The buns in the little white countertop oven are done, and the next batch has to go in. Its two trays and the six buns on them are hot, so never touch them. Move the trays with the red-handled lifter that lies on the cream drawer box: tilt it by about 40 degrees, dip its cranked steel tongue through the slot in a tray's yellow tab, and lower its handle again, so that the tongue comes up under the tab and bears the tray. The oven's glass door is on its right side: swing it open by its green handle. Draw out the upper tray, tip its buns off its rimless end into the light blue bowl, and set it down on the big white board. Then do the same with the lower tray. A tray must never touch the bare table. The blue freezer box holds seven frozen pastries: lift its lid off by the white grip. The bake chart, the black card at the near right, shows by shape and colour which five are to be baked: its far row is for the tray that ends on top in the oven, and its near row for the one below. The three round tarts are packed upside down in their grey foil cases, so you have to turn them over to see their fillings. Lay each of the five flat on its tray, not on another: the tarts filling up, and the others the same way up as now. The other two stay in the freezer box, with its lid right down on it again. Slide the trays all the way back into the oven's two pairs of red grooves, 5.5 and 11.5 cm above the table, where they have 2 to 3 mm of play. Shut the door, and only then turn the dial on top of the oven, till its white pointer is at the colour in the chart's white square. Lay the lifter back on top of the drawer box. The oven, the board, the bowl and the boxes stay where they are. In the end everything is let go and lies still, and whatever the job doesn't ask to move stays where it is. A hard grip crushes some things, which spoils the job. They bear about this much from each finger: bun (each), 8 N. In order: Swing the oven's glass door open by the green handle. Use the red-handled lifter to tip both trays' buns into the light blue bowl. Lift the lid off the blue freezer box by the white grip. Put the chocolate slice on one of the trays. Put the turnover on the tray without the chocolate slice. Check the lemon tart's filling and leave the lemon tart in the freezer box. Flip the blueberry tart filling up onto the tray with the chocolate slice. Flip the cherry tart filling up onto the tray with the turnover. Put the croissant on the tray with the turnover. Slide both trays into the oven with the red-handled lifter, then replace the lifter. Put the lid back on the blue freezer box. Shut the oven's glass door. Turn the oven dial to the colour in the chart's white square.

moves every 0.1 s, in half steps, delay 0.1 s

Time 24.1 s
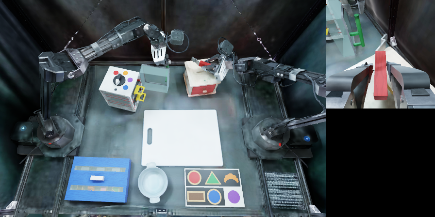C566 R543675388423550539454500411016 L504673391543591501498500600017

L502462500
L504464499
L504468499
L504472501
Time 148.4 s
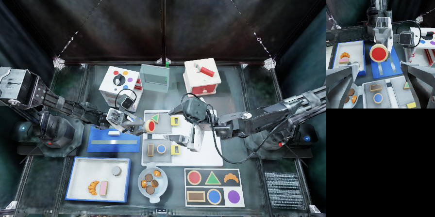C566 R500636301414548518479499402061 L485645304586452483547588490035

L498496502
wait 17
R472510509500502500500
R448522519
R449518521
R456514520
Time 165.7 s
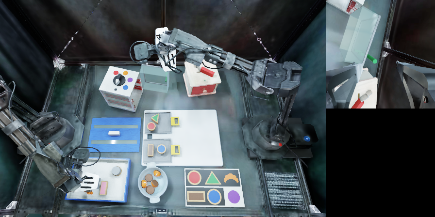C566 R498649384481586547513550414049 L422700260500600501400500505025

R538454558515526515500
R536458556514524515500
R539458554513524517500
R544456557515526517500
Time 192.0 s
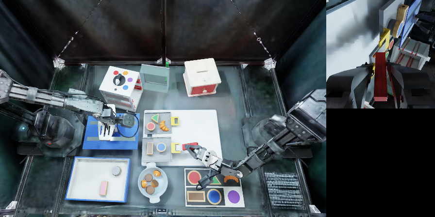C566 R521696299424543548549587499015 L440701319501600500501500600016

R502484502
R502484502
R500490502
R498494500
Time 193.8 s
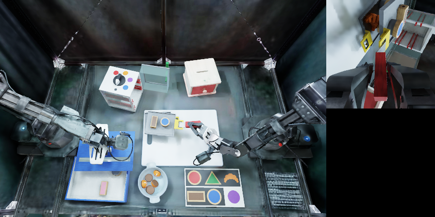C566 R526691326433541561546588492016 L436697292502600498501502600015

R515502562500512498490 L490492447
R514502566500512498490 L489490439
R519502583500516498490 L486488424498504500490
R505510570500512498490 L484490424498506500490
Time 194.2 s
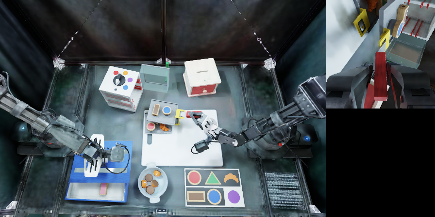C566 R528691339438541567546588488016 L433696279503600496503503600015

R491518549500508498490 L488492433
R484522532 L488492443
R482516519 L493496462
R473508515 L494508479
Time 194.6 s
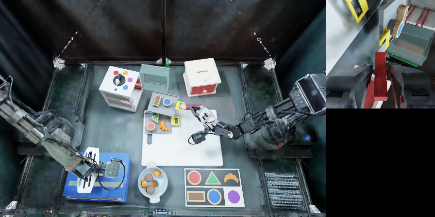C566 R527693345440541568546588488016 L431695270503600496504504600015

R467506512 L498516487500502498490
R467506512 L500518492
R472506509 L497518493
R478504508 L494518499
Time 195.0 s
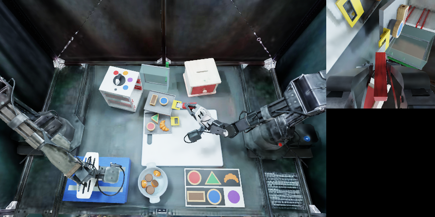C566 R523693346440541568546588487016 L432697267504600495504505600015

R478504508 L495512503
R480504508 L493508507
R484504509 L492506509
R486506510 L495506507
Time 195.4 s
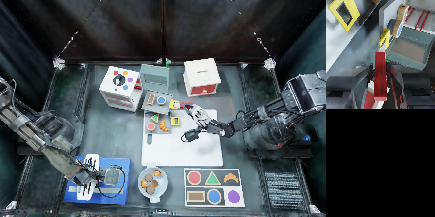C566 R520693346439541568546588487016 L432697266505600495504505600016

R482504509 L494506509
R486506508 L495506507
R489504506 L495504505
R493504505 L497502504
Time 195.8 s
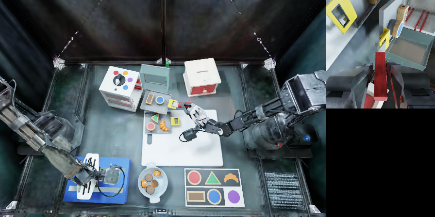C566 R519693347440541568546588487016 L431698267504600496505504600016

R495504505
R493504505
R495504505
R495502503
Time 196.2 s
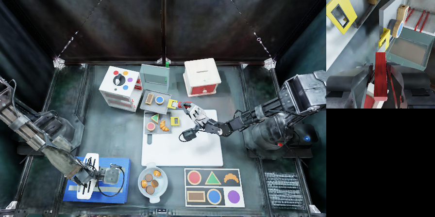C566 R518693347440541568546588487016 L431698267504600496505504600016

hold
hold
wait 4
R494500501
R487500504
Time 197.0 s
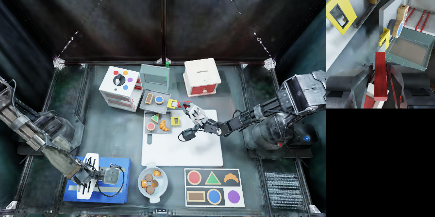C566 R518693347440542568546588487016 L431698267504600496505504600016

R487500506
R487500504
R487500502
R487500504
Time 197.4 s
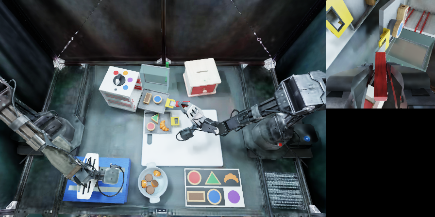C566 R516693348440542568546588487016 L431698267504600496505504600016

R491500502
R495498503
hold
hold
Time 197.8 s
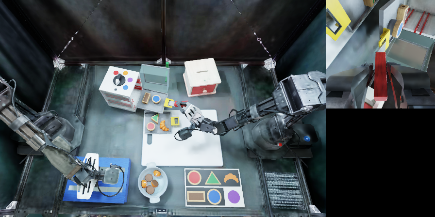C566 R514693348440542568546588487016 L431698267504600496505504600016

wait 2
R496500501
R491500502
R487500504
R485500505
R485500503
R485498503
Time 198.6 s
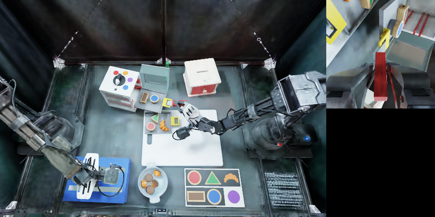C566 R512694349440542568546588487016 L431698267504600496505504600016

R485498503
R487500506
R491500502
hold
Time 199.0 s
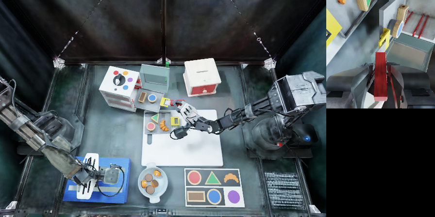C566 R510694350440542568546588487016 L431698267504600496505504600016

hold
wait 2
R487500504
R474500509498502500490
R457502514
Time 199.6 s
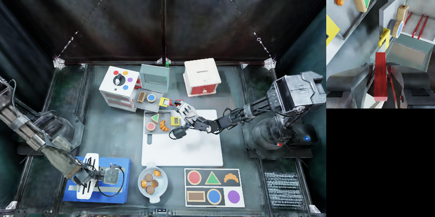C566 R507694350440542568546588487016 L431698267504600496505504600016

R448502517
R444502516
R444502518
R444500516498500498490
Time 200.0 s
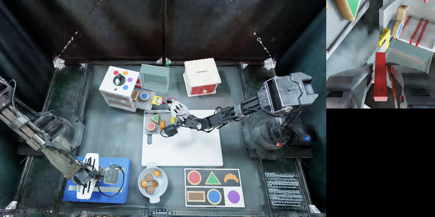C566 R498694353441542568547587487016 L431698267504600496505504600016

R446500516
R448498515497500495490
R452500516495500493490
R457498514495500493490 L504498503
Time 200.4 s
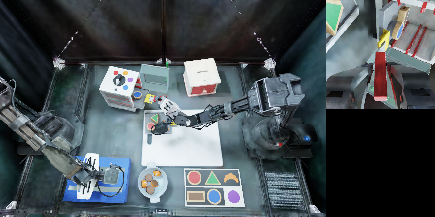C566 R488694356442545568551585486016 L431698267504600496505504600016

R459498513495500493490 L505500507
R466498508495500495490 L505506505
R475498505 L505514505
R479498504496500497490 L506516503
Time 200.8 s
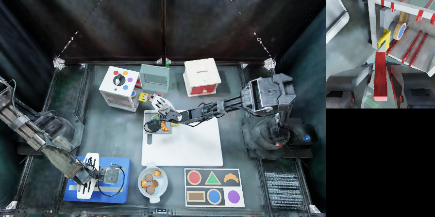C566 R482694358443548567553583485016 L432699268504600495505504600016

R481498503 L503518505
R487498502 L501516504
R494496501498498500490 L501518504
R496498499 L502508502498500502490
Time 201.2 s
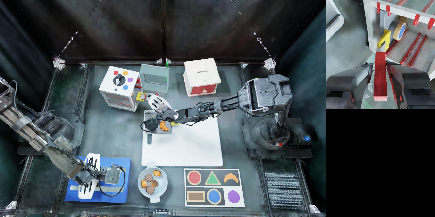C566 R480694358444549567554583485016 L432701268505600495505504600016

L504498501496500499490
L501496504
R498496498 L497496506
R498496498 L495500507
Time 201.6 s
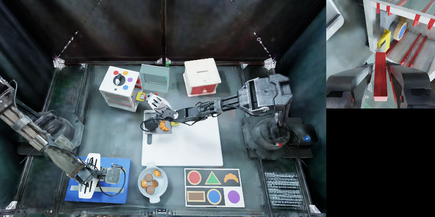C566 R480694358444549567555582485016 L432701268505600494505506600016

L495500507
R500486500500500502490 L492500509
R498474500499502506490 L492498509
R498474500496502497490 L495500505
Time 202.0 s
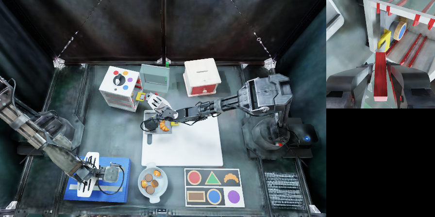C566 R480693358444550566555582485016 L430700269505600494505506600016

R498472500496502489490 L497500504
R496470501492502486490 L502500498
R496470501492502486490 L507502495502500500490
R498482502491504482490 L507504495504500501490
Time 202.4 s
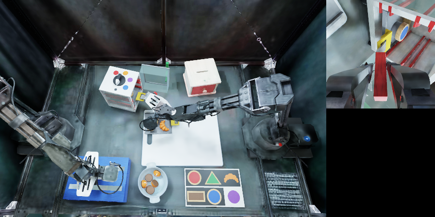C566 R480692358450557565564575483015 L430701269505600494505506600016

R500496502492504478490 L507506493506500501490
R498496502492504480490 L507506493506502501490
R500498502492504480490 L507506493506502503490
R496494501492502480490 L507504493
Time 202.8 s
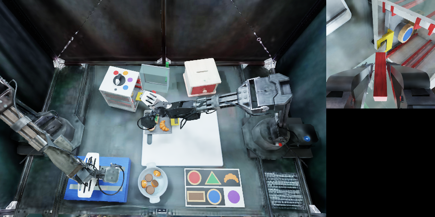C566 R479691359458566562574565480015 L430702269503600497505503600016

R496492501492502480490 L508504491506500503490
R494492499492502480490 L507502493
R496494499492504478490 L505500493
R496494497492502480490 L501500496
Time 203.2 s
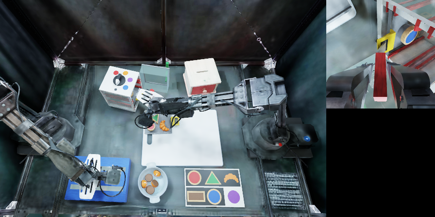C566 R478691359468574559582553478015 L431703269501600500505500600016

R494494499493502484490 L496504499
R496494501494502487490 L494506499500500502490
R496492501496502487490 L494506501
R495488503498500489490 L494504501
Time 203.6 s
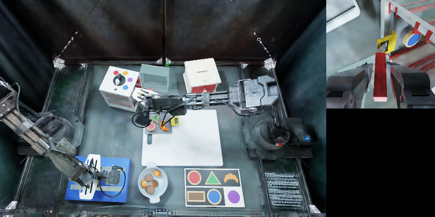C566 R478690359476579557587544476015 L431703268501600499505501600016

R498492502499500494490 L496504501
R498492502 L496502501
R500496502 L496502501
R498496502 L496504501
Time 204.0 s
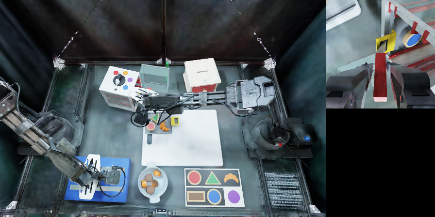C566 R477690359478580557588541476015 L430703268501600499505501600016

R498496500 L498504502
R500496500 L498502502
hold
hold
R500496500
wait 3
R501488492 L500502500500500500526
R503482484500500502490 L500502502500500500526
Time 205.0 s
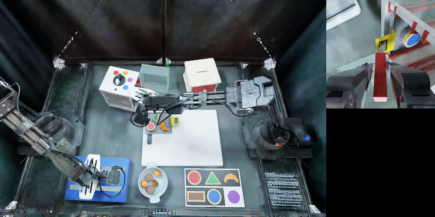C566 R477690359479580557588541475015 L430703268500600499505501600020

R505478483 L500500502500500500520
R506476487
R509480485 L502470498
R513484486 L502440498
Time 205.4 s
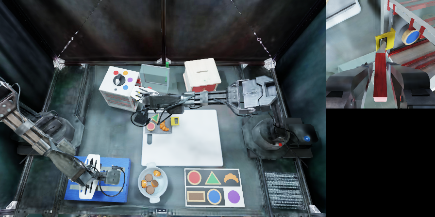C566 R478687359478579557588541475015 L429703269499600500505500600040

R513484486 L505416497
R508486487 L508406491
R506488489 L510412492
R502486490500498502490 L507440493
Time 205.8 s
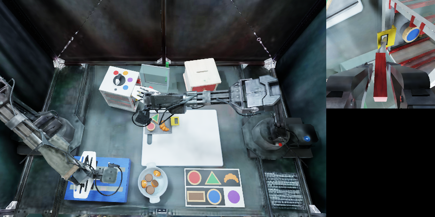C566 R479686358478579557588542475016 L429690269499600501505499600040

R496482491499498504490 L508468491
R496480491 L507484493
R496478491 L508486491
R495474493 L508488491
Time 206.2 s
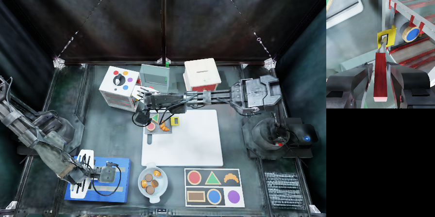C566 R479685358478580556588542475016 L429688270499600501505499600040

R495472493 L510488492
R496464491 L507490495
R496460491 L505494497
R524460492500500502490
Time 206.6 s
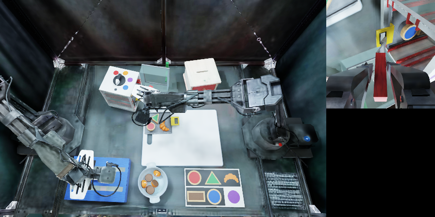C566 R479683358478580556588541475016 L430686269500600500505500600040

R551462489500500498490
R570476474500496488490
R575490457498490479490
R564500453498488479490
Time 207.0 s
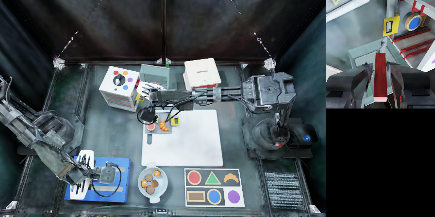C566 R489678356482581556590537476015 L430686268500600500505500600040

R559508446497486475490
R563518445497484471490
R554520453497486475490
R554520453497486473490
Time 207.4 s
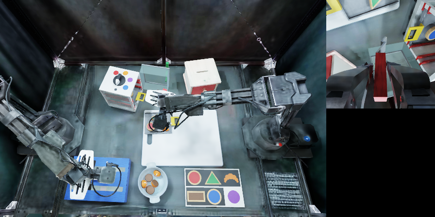C566 R498679348489584553596523484016 L430686268500600500505500600040

R564522451496484469490
R557520458497486473490
R557518456497486473490
R563518459497484471490
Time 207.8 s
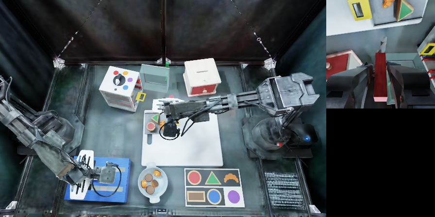C566 R507682341498586551599508492016 L430686268500600500505500600040

R558518462497486473490
R549520466496488477490
R542524473496490477490
R537526474498490479490
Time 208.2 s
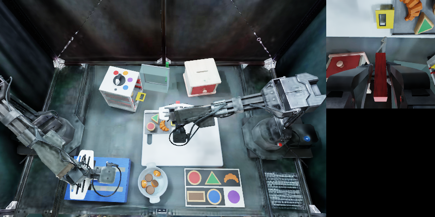C566 R514684336506587549600494499016 L430686268500600500505500600040

R528520483499494486490
R517524487499496494490
R509526494500496500490
R507526495499498504490
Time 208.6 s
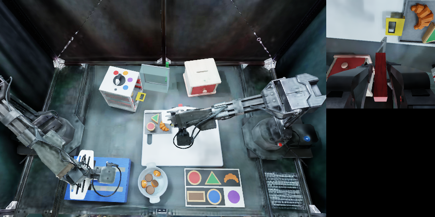C566 R516687334508587548600490501016 L430686268500600500505500600040

R505520495
R507522495501498506490
R509522496502498513490
R509522496501498514490
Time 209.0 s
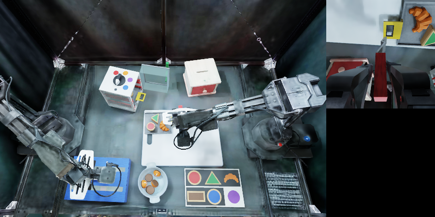C566 R516689334502587548600497501016 L430686268500600500505500600040

R509516494500498508490
R511512496
R507508493
R509508496
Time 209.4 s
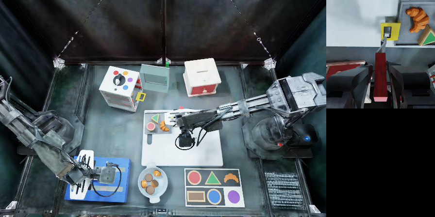C566 R516690334498588548600501502016 L430686268500600500505500600040

R509510496
R509510496
R507506495
R505504497
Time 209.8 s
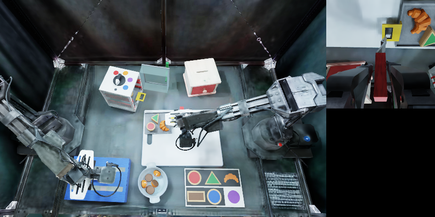C566 R517691334499587549600500502016 L430686268500600500505500600040

hold
hold
hold
R500504500499500504490
R498506500500500508490
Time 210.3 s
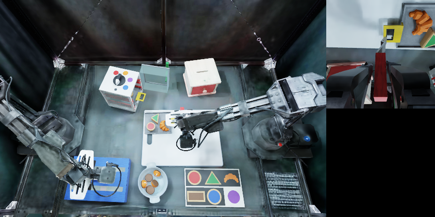C566 R517692334499587549600501502016 L430686268500600500505500600040

R500508500500500510490
R500508500500498512490
R500506500500498510490
R500506500500498508490
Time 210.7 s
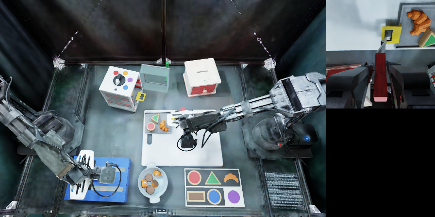C566 R517693334492587549600507502016 L430686268500600500505500600040

R500504500
hold
hold
hold
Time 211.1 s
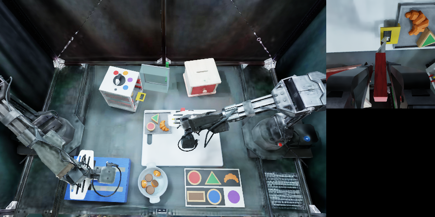C566 R517693334490587549600509503016 L430686268500600500505500600040

hold
R500508500499502506490
R498514500500500512490
R498520500499500516490
R498522500498498520490
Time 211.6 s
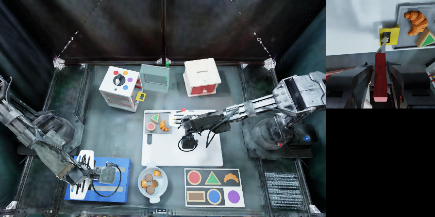C566 R517696334484586548598517502016 L430686268500600500505500600040

R494522499500498520490
R494522499500498520490
R496520499500498520490
R496516501500498520490
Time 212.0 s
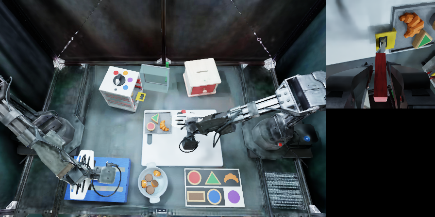C566 R517699334474584548596529501016 L430686268500600500505500600040

R500514500500498520490
R504512499500498520490
R506510499500496520490
R508510500500496520490
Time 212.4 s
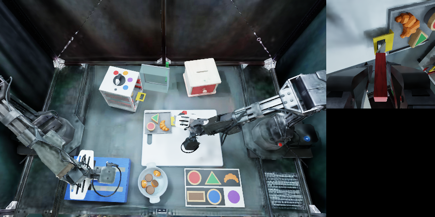C566 R517701334463579548591542501016 L430686268500600500505500600040

R508508500500498520490
R506508499501496518490
R506508499501496518490
R506510499501496518490
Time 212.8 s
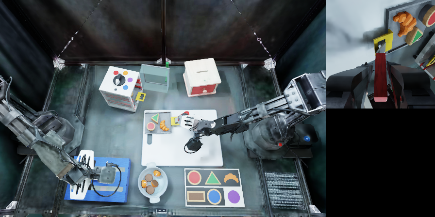C566 R518702334452574548584554501016 L430686268500600500505500600040

R508516501503498519490
R510522502503498517490
R510520502505496519490
R512522500504494521490
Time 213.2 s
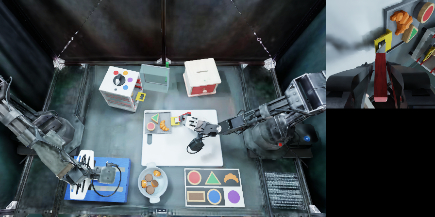C566 R519703334443567548576566500016 L430686268500600500505500600040

R510520500504494523490
R510520500503496525490
R510520500503496525490
R510518500503496525490
